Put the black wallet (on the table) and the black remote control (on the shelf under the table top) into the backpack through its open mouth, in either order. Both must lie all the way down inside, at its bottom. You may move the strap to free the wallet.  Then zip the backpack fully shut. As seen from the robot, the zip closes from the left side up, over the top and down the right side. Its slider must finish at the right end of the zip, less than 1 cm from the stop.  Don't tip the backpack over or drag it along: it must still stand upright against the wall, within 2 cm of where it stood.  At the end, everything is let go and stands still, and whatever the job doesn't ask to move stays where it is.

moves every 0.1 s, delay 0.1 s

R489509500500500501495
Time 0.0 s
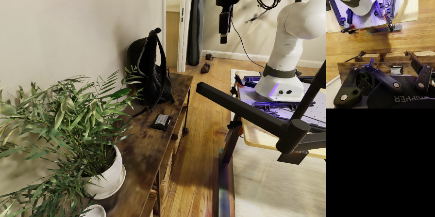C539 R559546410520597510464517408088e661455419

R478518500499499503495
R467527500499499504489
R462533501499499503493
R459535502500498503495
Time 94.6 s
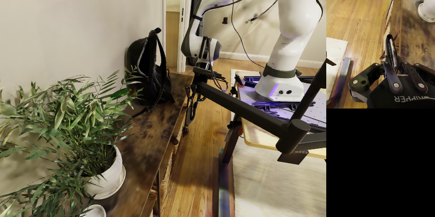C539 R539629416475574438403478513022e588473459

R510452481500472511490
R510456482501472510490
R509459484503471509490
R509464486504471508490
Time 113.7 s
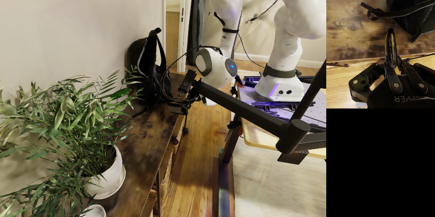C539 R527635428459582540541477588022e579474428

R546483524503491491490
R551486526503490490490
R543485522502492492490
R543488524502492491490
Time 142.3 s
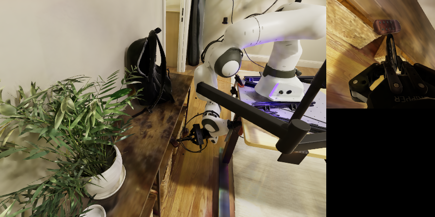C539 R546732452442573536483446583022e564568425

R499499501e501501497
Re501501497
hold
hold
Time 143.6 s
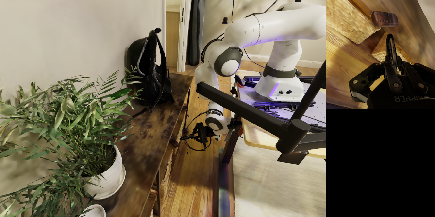C539 R552729456443574537477443579022e563566424

R496457503514479484490
R492458502515478485490
R487463503516478486490
R483468505516478486490
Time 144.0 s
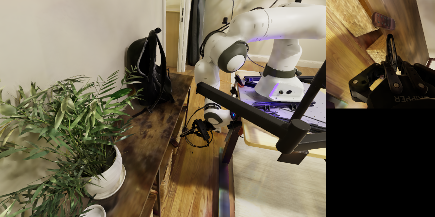C539 R550718457445576535455438564022e561556415

R478475505517478487490
R475479505517478488490
R473485503517478488490
R473490502518478489490
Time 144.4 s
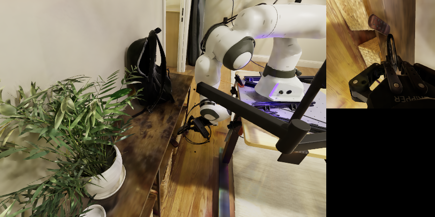C539 R542710459444575535437434542022e561550408

R471495498518478489490
R469499494518478489490
R467501485518479488490
R465502478517479488490
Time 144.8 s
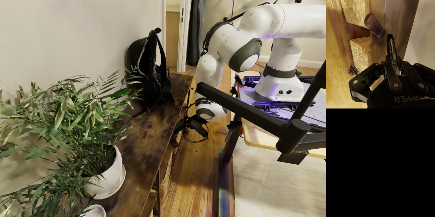C539 R534706458442574535426435516022e563548401

R468504473514482488490e505503490
R472506471511485489490e502502496
R476509472509489488490
R478510474507491488490
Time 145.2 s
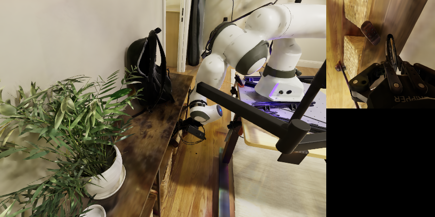C539 R525705450442574535420440494022e565548396

R479514475505493487490
R480516477504494486490
R485516484503496488490e494510518
R488520492502497492490e494514522
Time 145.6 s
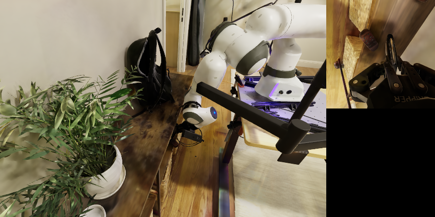C539 R518706442448578535415450486022e565548396

R492524500501498494490
R496527504500499495490
R497527505500499495490
R496525502500499495490
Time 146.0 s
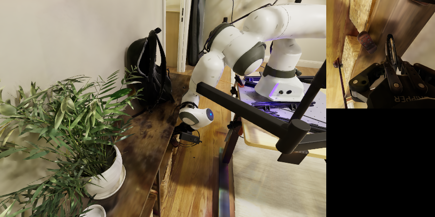C539 R516709442449578535414451485022e564550399

R496524500499499496490e494517528
R495522499499499496490e493515529
R495522500499499496490
R494518502500499497490
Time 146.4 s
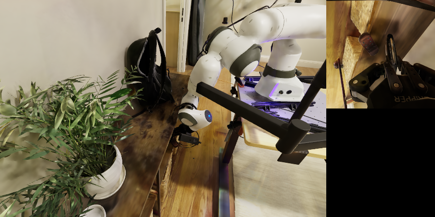C539 R515712442450579535414452485022e564553402

R494515501
R497513498e497509518
R498512497e497508516
R498511497
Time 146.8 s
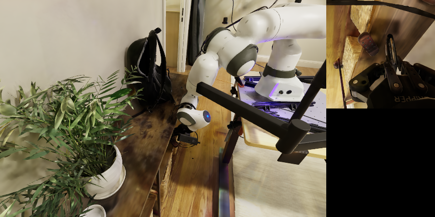C539 R515714443450579535413453485022e563554405

R497510499
R497508500
R499507501
R500505500
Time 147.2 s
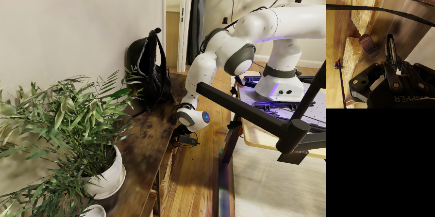C539 R514715443451580535413453485022e562555408

R501503499
R501501498
R501499497
R501498498
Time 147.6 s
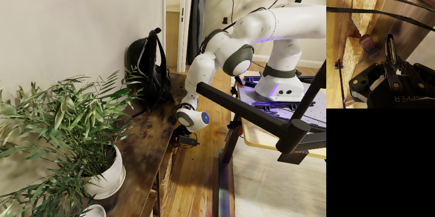C539 R514717443451580535413454484022e562556409

R501498499
R501498499
R501498499
R501498499
R501498500
R500498500
R500498501
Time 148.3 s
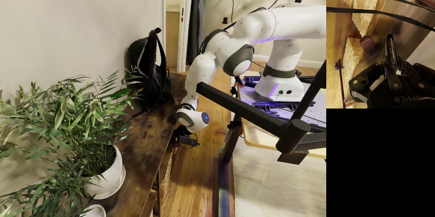C539 R514717442451580534413454484022e562556409

R500498502
R500498502
R500498502
hold
hold
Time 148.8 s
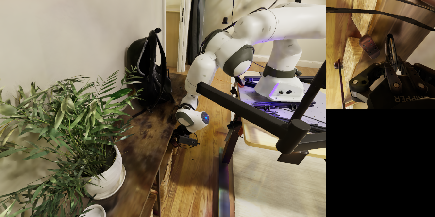C539 R514717443452580535413454484022e562556409

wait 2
R503499501500501499490
R505500503
R506500505501501498490
R507500507501501498490
R508499507501501497490e495495512
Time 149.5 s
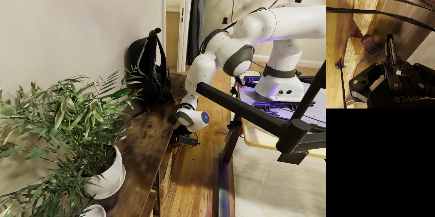C539 R515717443453581535412455485022e562556409

R508499507501501497490e494494514
R508499508501501497490
R508499508501501497490
R507498508501501496490
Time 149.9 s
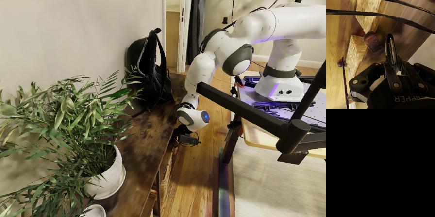C539 R517717445455581536411457485022e562556410

R508499507501501496490e493492519
R506499504500500497490e494493517
R504499503
R503499502
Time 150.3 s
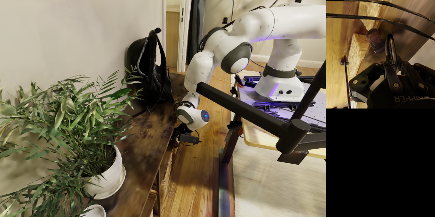C539 R519716447457582537410460486022e561555412

R502500501
hold
hold
hold
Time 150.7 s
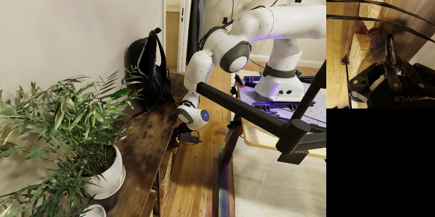C539 R519716447458583537409460486022e561554413

hold
hold
hold
hold
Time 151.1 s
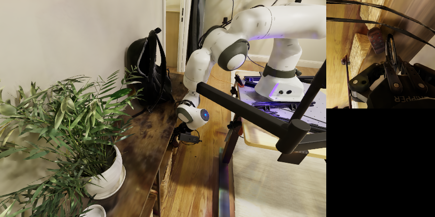C539 R519716448458583537409461486022e560553415

hold
hold
hold
hold
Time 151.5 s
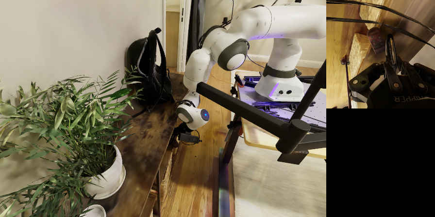C539 R519716448458583537409461485022e560553415

hold
R500500500
R501500501
R502500501
R502500502
R503500503
R503500503e498497508
R503500502e498497508
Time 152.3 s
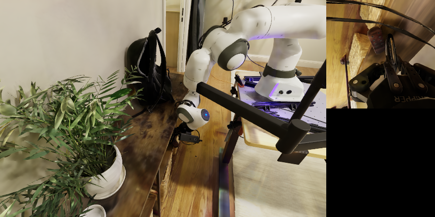C539 R520716448457583537410461484022e560553415

R502500502
R502500502
R501500502
R501500502
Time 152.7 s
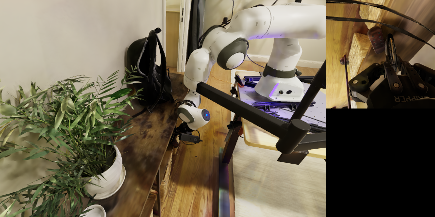C539 R520716448457582537410460484022e560553416

hold
hold
hold
hold
